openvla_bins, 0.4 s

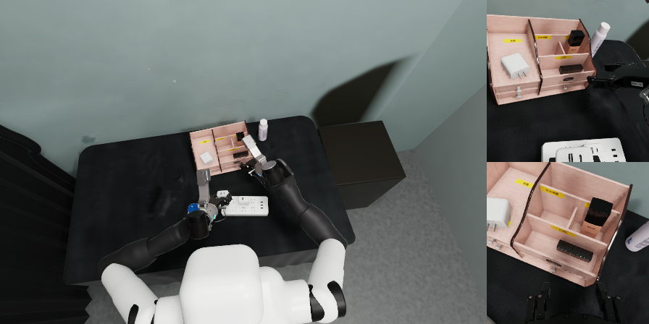R 23 -7 1225, -33 -20 92, 82 -54 18, 61. L -85 139 1113, 24 -25 94, 96 -6 -27, 47. Camera 1240, -2 -45 -89

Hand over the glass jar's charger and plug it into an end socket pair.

130 123 131 116 126 131 199 149 150 149 145 95 131 9
